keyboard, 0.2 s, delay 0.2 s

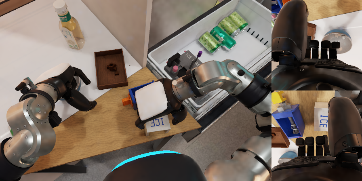R 64 539 137, 8 86 -50, -99 2 -13, 84, tips -67 49 191, -70 151 197, -56 85 122, -74 95 117, -93 101 109. L -137 499 222, 54 82 20, 33 1 -94, 58, tips -25 -56 200, -27 -135 206, -29 -83 134, -49 -88 131, -70 -93 128. Camera 630, 0 91 41, 100 0 0

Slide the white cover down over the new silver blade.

R> d1 f1 L> x1
